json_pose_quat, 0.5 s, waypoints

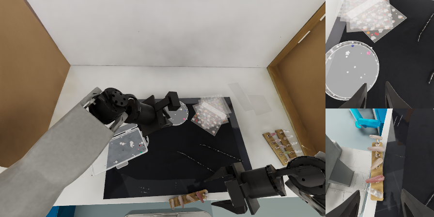R 288 -75 57, -13 70 -70, 98 19 0, 52. L 490 33 54, 12 -70 -70, -98 -17 0, 23. Camera 297 84 508, 46 -7 -88, -3 -100 6
{"right": {"position": [0.288, -0.075, 0.057], "rotation": [0.297, -0.587, -0.712, -0.245], "gripper": 0.052}, "left": {"position": [0.490, 0.033, 0.054], "rotation": [0.250, 0.707, -0.592, 0.295], "gripper": 0.023}}

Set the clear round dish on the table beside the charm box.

{"right": {"position": [0.272, -0.034, 0.019], "rotation": [0.299, -0.585, -0.713, -0.244], "gripper": 0.046}, "left": {"position": [0.492, 0.000, 0.017], "rotation": [0.248, 0.708, -0.590, 0.298]}}
